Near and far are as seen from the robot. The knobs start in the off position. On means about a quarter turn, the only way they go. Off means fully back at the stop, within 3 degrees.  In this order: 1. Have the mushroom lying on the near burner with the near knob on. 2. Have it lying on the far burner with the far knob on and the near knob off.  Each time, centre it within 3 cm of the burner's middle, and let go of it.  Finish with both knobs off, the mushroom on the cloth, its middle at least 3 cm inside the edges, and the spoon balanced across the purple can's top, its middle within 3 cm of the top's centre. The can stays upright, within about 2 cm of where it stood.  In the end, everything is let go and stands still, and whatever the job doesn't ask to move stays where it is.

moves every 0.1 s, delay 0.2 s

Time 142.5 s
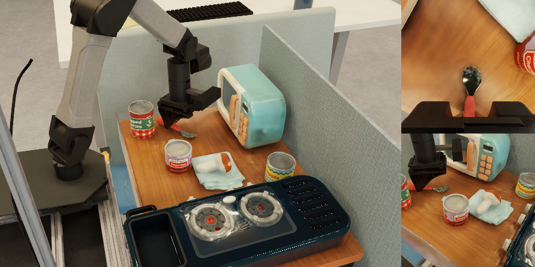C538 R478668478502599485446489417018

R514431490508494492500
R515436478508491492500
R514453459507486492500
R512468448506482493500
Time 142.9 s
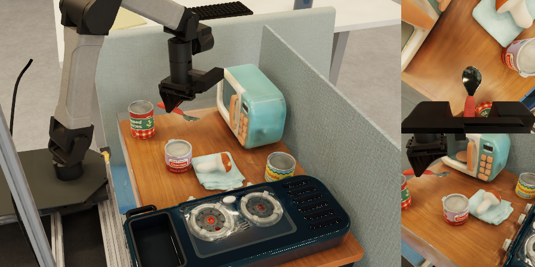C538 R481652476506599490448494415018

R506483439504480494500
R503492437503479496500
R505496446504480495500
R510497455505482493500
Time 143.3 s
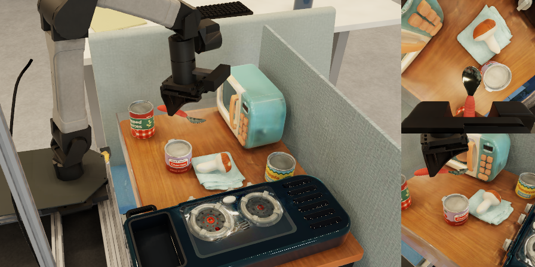C538 R482647455506599490459494409018

R511504473506486492500
R512511486506490491500
R511513498506494492500
R511511504506497491500
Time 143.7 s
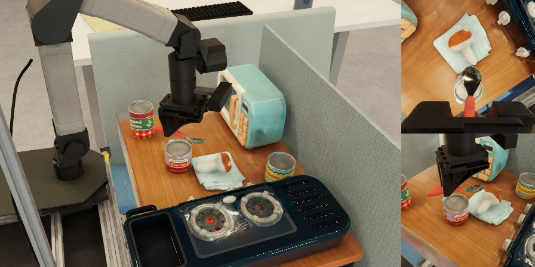C538 R481650441504600491469493405018

R514506506506498491500
R513505506505499492500
R513504506505499492500
R512506506504500493500
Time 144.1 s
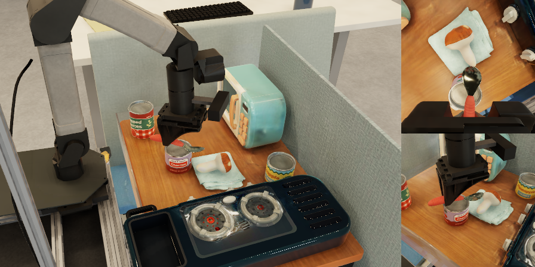C538 R481654441505600492472494404018

R509507505504500494500
R508506504504500495500
R508504504504500495500
R509502504504500495500
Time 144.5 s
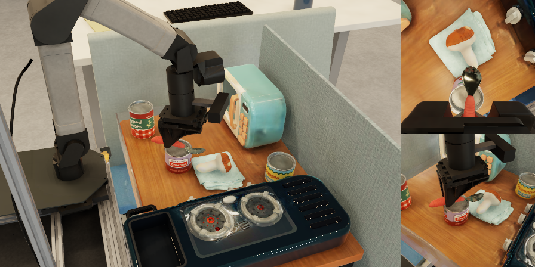C538 R481656441506600493472495404018

R509501505504500495500
R509500504504500495500
R509500504503500495500
R509500504503500495500
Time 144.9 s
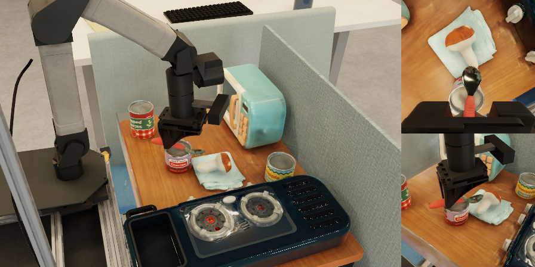C538 R481656441506600493472495404018

R508500504503500495500
R506499503503500496500
R504498502502500497500
R503498501
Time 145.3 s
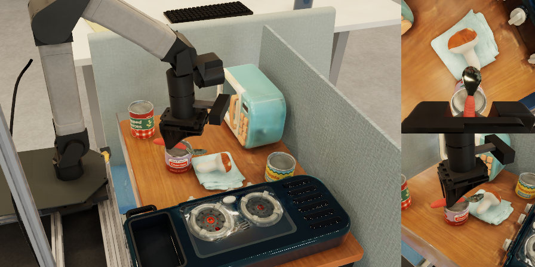C538 R482657441508600495472497404018

R503498501
R503498501
R503498501
R501498500
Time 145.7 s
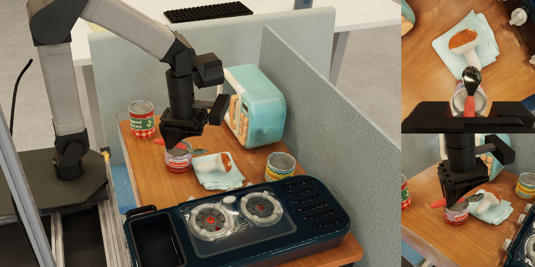C538 R483657442510599496472499404018

R499498500
R498498499
R498498499
R497499499
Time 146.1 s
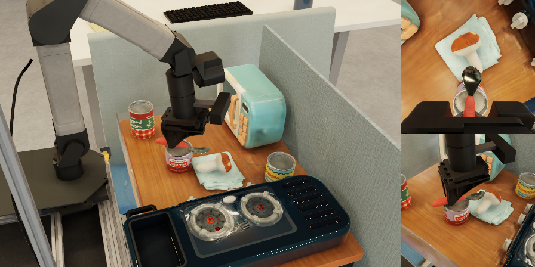C538 R484657442511599497472500404018

R497499499
R497499499
R497499499
R497499499
R498499499
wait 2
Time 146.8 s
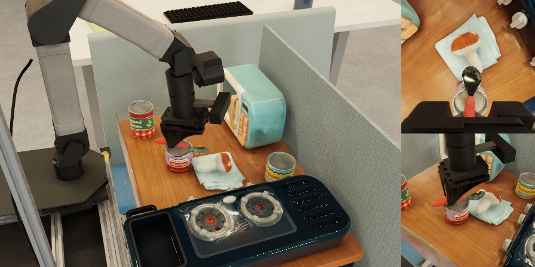C538 R483657442511599496472500404018

hold
hold
hold
hold
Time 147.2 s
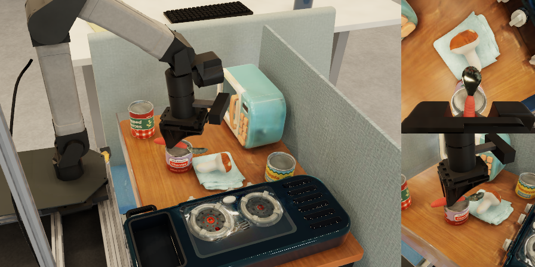C538 R483657442510599496472499404018

R502500501500500500525
R502500501500500500525
R502500501500500500517
hold
hold
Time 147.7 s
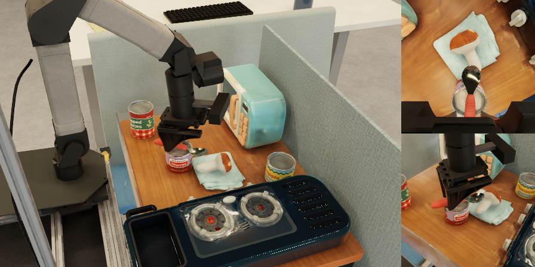C538 R483657442510599496472499404043

hold
hold
hold
hold
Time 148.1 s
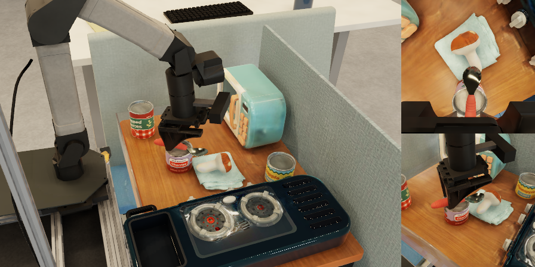C538 R483656442511599496472500404043

hold
hold
hold
hold
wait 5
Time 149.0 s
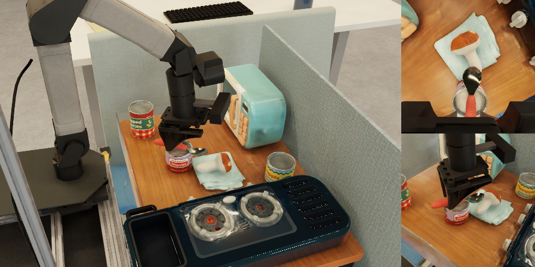C538 R483657442510599496472499404043

R497494498
R495489497500500501500
R494484496
R494481496500500501500
R493473495499500501500
R491465494
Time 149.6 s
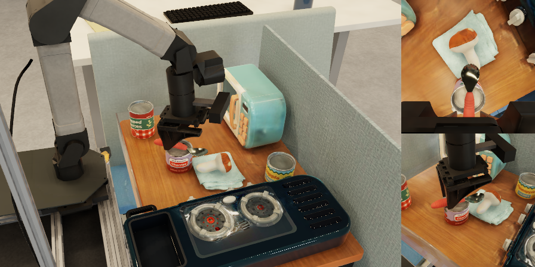C538 R482655441507600495472497404043

R493455495
R493449496
R498457498501500498500
R501467499501500497500
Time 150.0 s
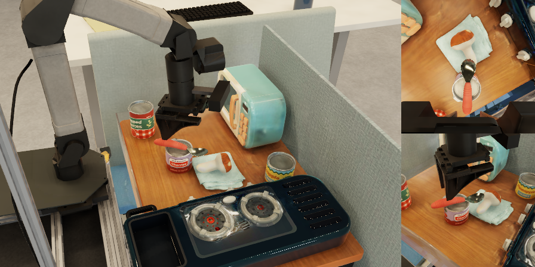C538 R482643441507600495472497404043

R498482498
R496490497
R496494497
R497494498
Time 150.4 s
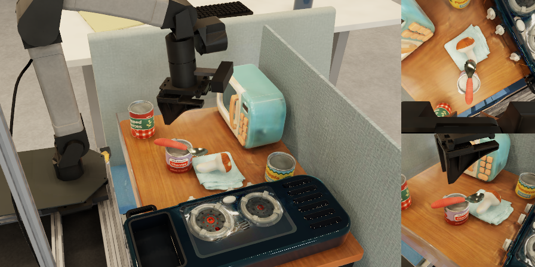C538 R483637442509600496472498404043

R498495498
R499495498
R500495499
R500496499
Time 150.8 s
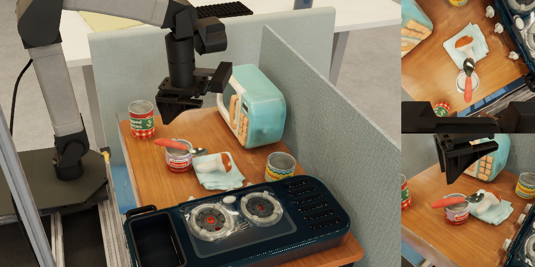C538 R482636442508600495472498404043

R500498499
hold
hold
hold
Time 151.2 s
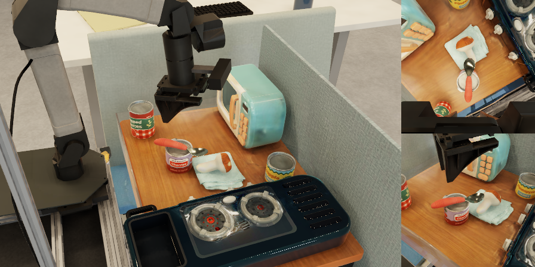C538 R482635441510599496472499404043

hold
hold
hold
hold
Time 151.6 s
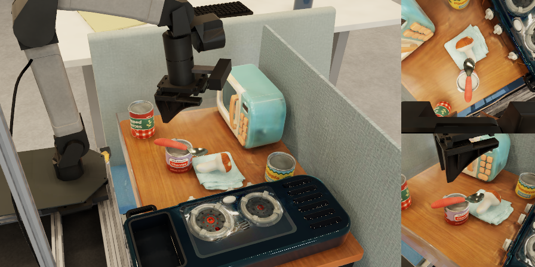C538 R482635441510599496472499404043

hold
hold
hold
hold
